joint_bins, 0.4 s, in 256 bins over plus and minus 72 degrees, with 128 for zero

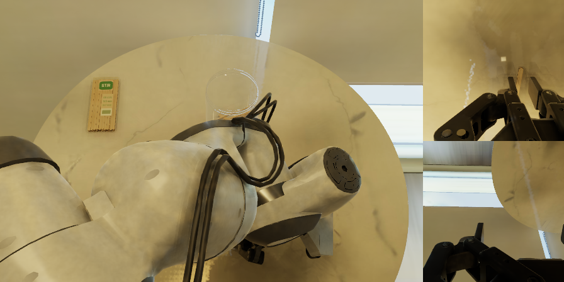R joints -5 -63 -7 -162 -2 126 -10, 342 -362 376, 45 1 -89, -1 100 1, 87. L joints -63 26 10 -124 14 132 -149, 332 -54 22, 4 36 -93, -99 11 0, 21. Camera -3 -2 958, 51 0 -86, 0 -100 0

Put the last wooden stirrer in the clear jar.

128 128 128 128 128 128 128 255 128 130 128 128 128 129 128 64
